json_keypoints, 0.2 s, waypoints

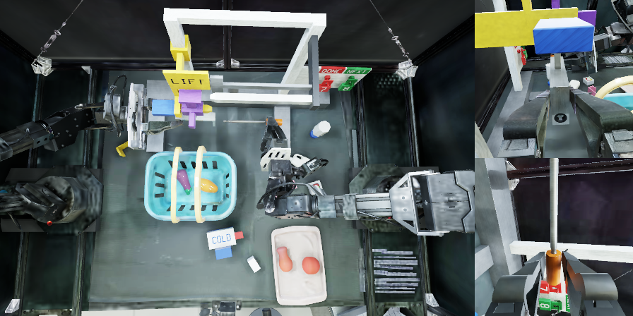R 182 -110 200, 97 -3 -23, 22 -5 97, 16. L 192 125 237, -1 -100 1, -100 1 0, 19. Camera 1 -1 899, 14 -3 -99, 0 -100 3
{"right": {"points": [64.9, -106.5, 227.4, 177.7, -109.0, 182.6, 185.8, -110.9, 217.7]}, "left": {"points": [193.7, 244.7, 235.5, 172.7, 124.9, 236.7, 212.2, 124.5, 236.9]}}

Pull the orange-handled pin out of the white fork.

{"right": {"points": [61.0, -107.4, 229.7, 175.4, -108.9, 192.2, 180.0, -110.1, 211.6]}, "left": {"points": [193.6, 244.7, 235.4, 182.4, 124.8, 236.8, 202.4, 124.6, 236.9]}}
